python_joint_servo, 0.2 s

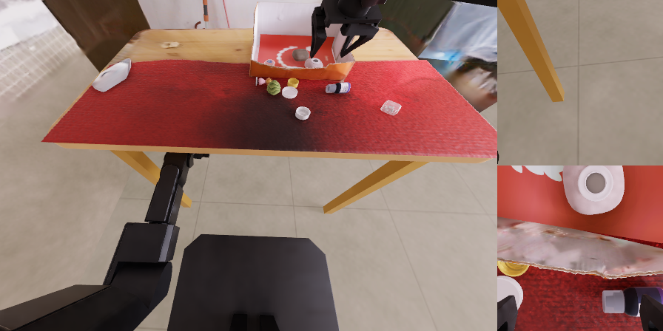R joints -98 31 95 -90 -98 -52 73, 660 -156 93, 28 3 -96, 10 -100 0, 74. L joints 7 -8 -1 87 0 -1 -33, 618 257 -210, 87 6 -50, -2 -99 -15, 99. Torso joints 200. Base. Camera 219 23 286, 50 2 -86, 4 -100 0
right.servo_j([-1.716, 0.546, 1.650, -1.566, -1.706, -0.916, 1.280])
right.gripper.move(0.074)
left.servo_j([0.116, -0.141, -0.017, 1.514, -0.005, -0.016, -0.581])
left.gripper.move(0.099)
torso.move(0.200)
base.move(0.000, 0.000, 0.000)

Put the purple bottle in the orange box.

right.servo_j([-1.755, 0.604, 1.702, -1.601, -1.769, -0.891, 1.258])
right.gripper.move(0.075)
